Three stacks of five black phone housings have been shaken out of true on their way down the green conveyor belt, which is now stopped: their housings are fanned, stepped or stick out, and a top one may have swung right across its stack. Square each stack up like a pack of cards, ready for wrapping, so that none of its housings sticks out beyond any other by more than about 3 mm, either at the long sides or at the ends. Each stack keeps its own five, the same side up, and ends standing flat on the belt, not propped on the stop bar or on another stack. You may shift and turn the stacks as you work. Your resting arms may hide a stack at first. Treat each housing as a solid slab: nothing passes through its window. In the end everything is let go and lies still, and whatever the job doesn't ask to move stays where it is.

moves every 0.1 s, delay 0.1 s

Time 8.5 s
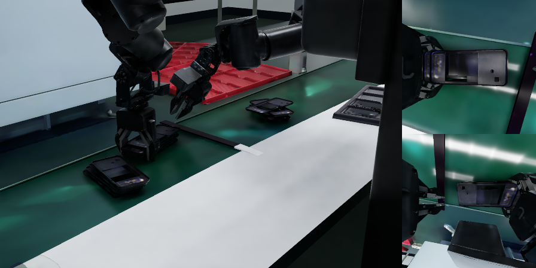C520 R483611590453585525424447539013e584544592 L459627542499600501589502454081e472522483

R496500493e492496501 L495502485
R498500497e494496504 L497500488
R498498501 L497499490
L497499492
L498499493
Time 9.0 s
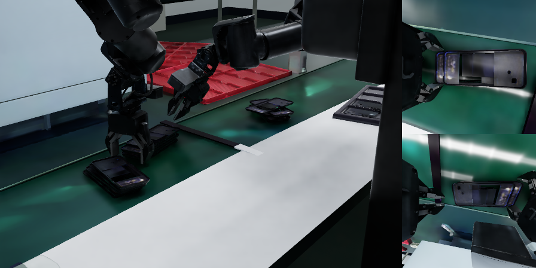C520 R482611588453585525425447538013e582544592 L456627537499600500589501454084e471520478

L498499493
L498499492
L498499493
L500500496
L501500498
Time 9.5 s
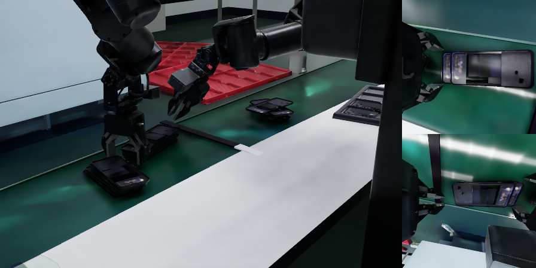C520 R482611588453585525425447538013e582544592 L455626534499600500589501454084e470519476

L502500499
hold
hold
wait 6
R497514495 L500498500500500500476
R495526491 L500497500500500500476
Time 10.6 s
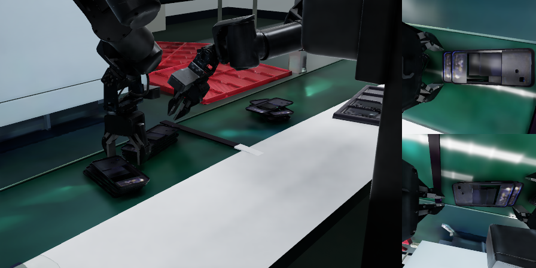C520 R481613588452584526425446538013e582544590 L455626534499600501589501454077e470519475

R498526489 L499496500500500500483
R499517492 L498497501500500500479
R499512495 L498498501501499500482
R500507494 L502499508501499501487
R502504493 L505499513
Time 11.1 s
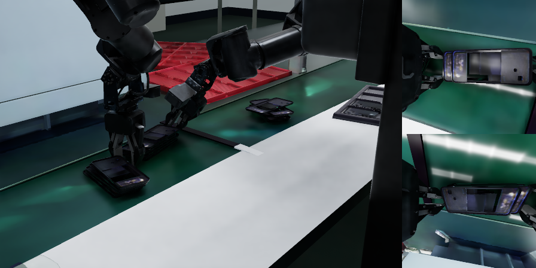C520 R480621585453584526425446538013e579544586 L455625534499600501589501454044e470519475

R502501493 L508500516
R501501495e496498503 L504500510
R500500495e495497503 L502499508
R498498498 L502498508
R498499498 L503498510
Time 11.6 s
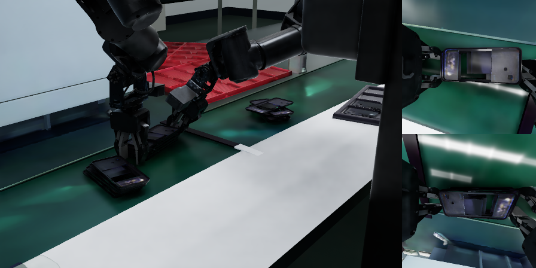C520 R481621583453585525425447539013e579544586 L458626538499600501589501454043e471520478

R499500497 L503498511
R499499496 L503498512
R499499495 L504498513
R499500496 L502498509
R499500495 L501498507
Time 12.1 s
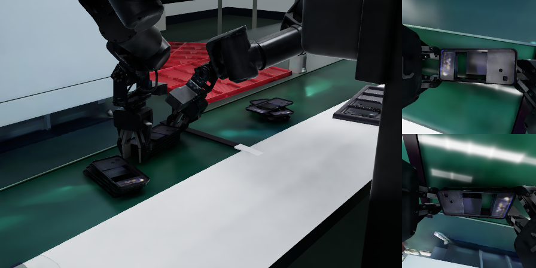C520 R481622583453585526425447539013e578544586 L459626540499600500589501454043e471521480

R498499496e496498502 L501498507
R498499496e496498502 L501498507
R498499495 L501498507
R499500495 L501498507
R499500495 L501498507
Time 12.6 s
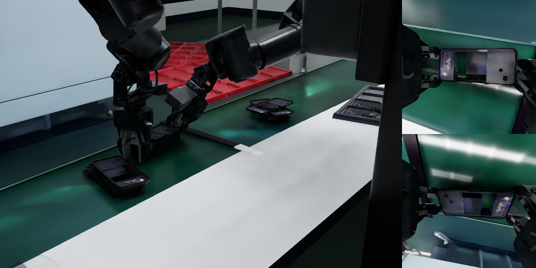C520 R481621583453585526425447539013e578543587 L459626540499600500589501455043e471521480

R499500496 L501498507
R499500496 L501498507
R500501500 L499498504
R500501505 L498498500
R501496509 L495501498501501499529
R502490513 L493505495500500500529
R508480514500502500500 L494508496500499501540
R513471514501503500500 L499510500500500500528
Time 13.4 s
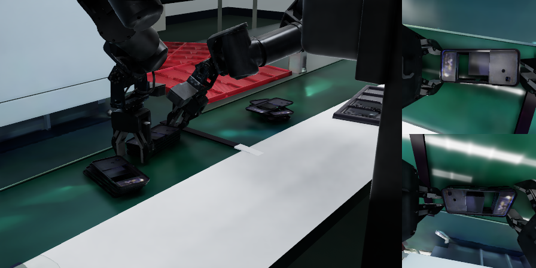C520 R482618587454585525425447539013e581543591 L458627539499600501589501454076e471521481

R520475511 L508507515500501500516
R524481509500502501500 L515503529
R521491508 L514500527
R525494506e517498516 L504497513500501500495
R533495507500502499500e523498518 L497496503500500501495
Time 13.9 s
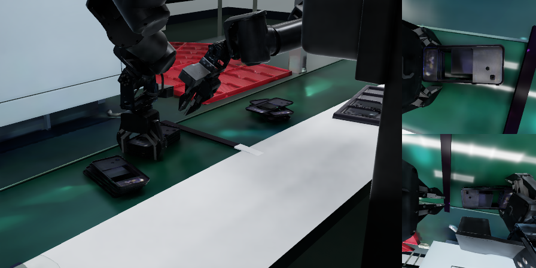C520 R492608591453584527426446541013e589542599 L463629547500600501588500452092e473524486

R523497506 L496497501
R523499505 L498496501500500500489
R532499506500502500500 L498495501500500500490
R526503505 L498496502500499501492
R526504503 L498497501500499501486
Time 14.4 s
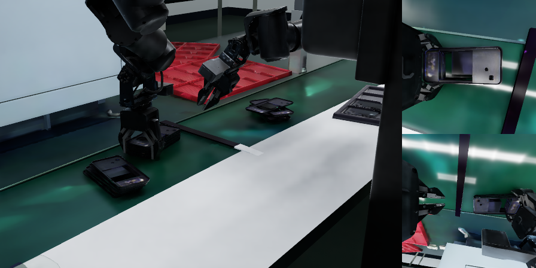C520 R505607594454584528427446543013e599542605 L462628547499600500588501452079e473523487

R531502505500502500500 L499497502500500500487
R525504505 L499498502500500500491
R526505502 L498501502501500500515
R532503504500502500500 L498503502501500500515
R526505504e525502496 L499503500500499500512
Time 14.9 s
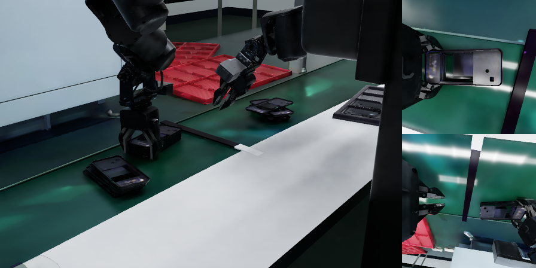C520 R517607596454584530429446545013e609542607 L462628547500600501588501452085e473524488

R520505502e521503494 L507502513500499501508
R522505502 L515501528500500500505
R526506503499502499500 L520501536
R519504503 L511500525
R510503501 L511499525
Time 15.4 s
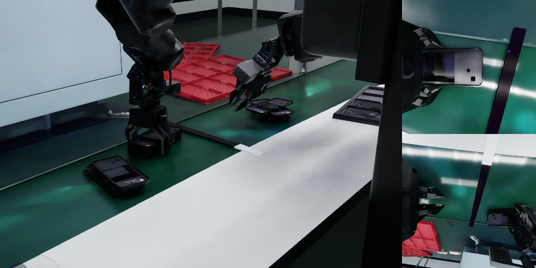C520 R526608597455584530429446546013e618542607 L468629558500600501588500452092e477526497

R504502501 L512499529
L517497536
Re503503494 L511497526
Re504504493 L511498526
R502503499 L513498529
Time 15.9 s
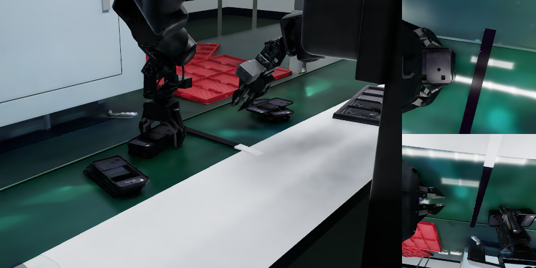C520 R527609598455584530430446546013e620542606 L475630570500600500588500452092e482528508

L511497523
L502497510
L496497501
L497495501500499501486
L498494502500499501486
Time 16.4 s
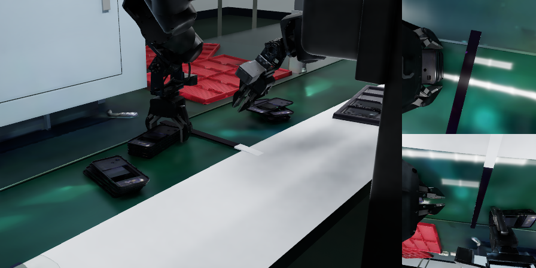C520 R527609598456584530430446547013e621542605 L478629575500600500588500452089e485528513

L498495502501500501478
L498496502501500500485
L498500501500500500513
Re503503495 L498503502500499500515
Re503503494 L491503489500499500516
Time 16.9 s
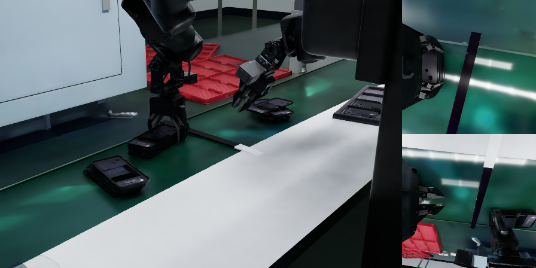C520 R527608598455584530429446546013e621542605 L477628576499600501588501453085e484528511

R502501500 L486502475500500500508
L480502466
L487501477
L488501477
L486500473
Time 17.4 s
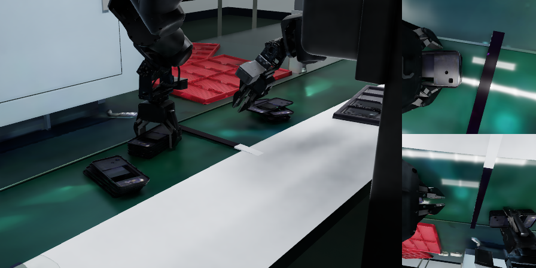C520 R527609598456585530429447547013e622543604 L471629565499600501588501452092e479527502

L481501466
L487500476e494500476
L488500477e495499476
L487500473
L487500478
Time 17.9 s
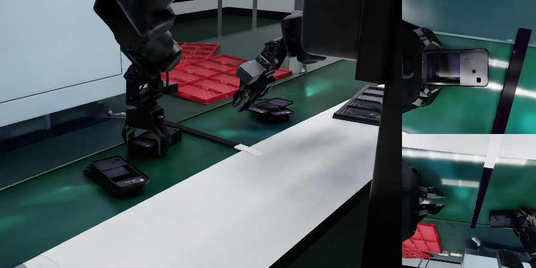C520 R527609598456584530429446547013e622543604 L463629549499600501588501452092e475526490

L495498492500499500496
L502497502
L500496502500500500487
L499495500500500500489
Re501502495 L498495501500500501480
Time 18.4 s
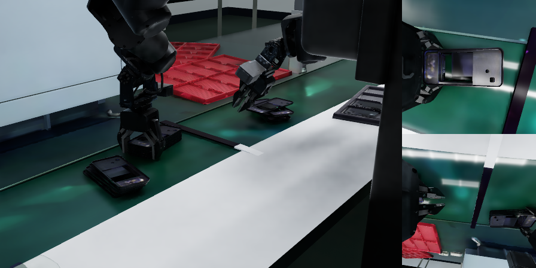C520 R527609598456584530429446546013e622543604 L463628547500600501588500452080e474525486

Re501503495 L497496501500499501485
R501502499 L498498502501500500513
L498500502501500500515
L498485501500493500524
L499470501500487501515
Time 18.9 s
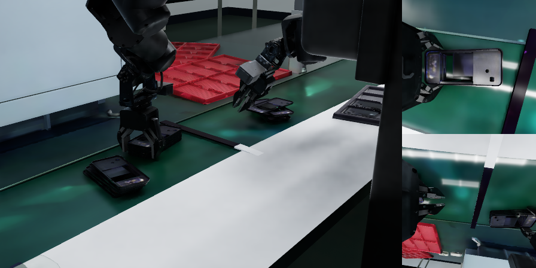C520 R527609598456585530429447547013e623543603 L462626546500600500590500456090e473524484

L498465505501487501509
L499475491503485500509
L497483476504482500507
L497493463503480500505
L498497464503480500500
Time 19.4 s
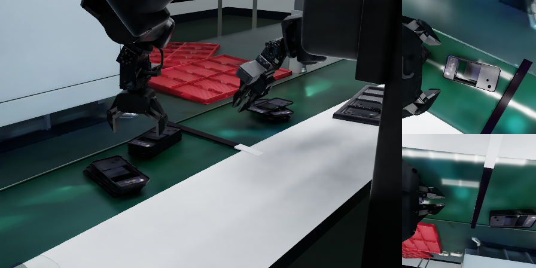C520 R527609598456584530429446546013e623543603 L461614539497600504599503483106e475525475

L501500477501488499500
L500501476502488499500
L499501470503484500500
L499502474501488500500
L501502475502488500500
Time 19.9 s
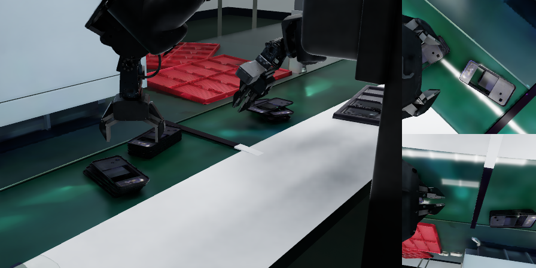C520 R527609598456584530429446546013e623543603 L461615527496600507600503506106e482529462

L499501470503483500500e518504472
L500503475501487499500e510499479
L496502475501488500500
L496502472503485501500
L499503476502488500500
